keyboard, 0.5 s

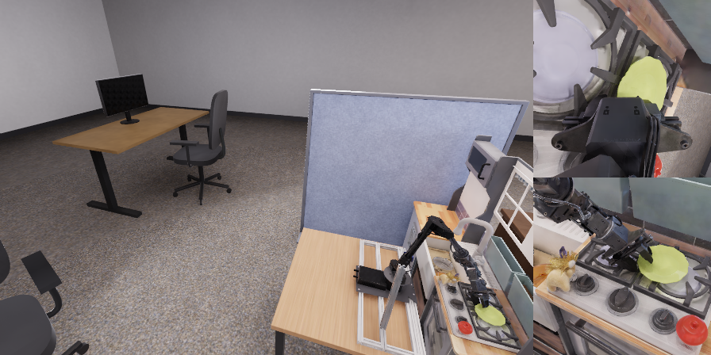R 881 961 738, 14 76 -64, 13 -65 -74, 33. Camera 997, 0 46 89, 100 0 0

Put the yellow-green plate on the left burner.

> r1 x33
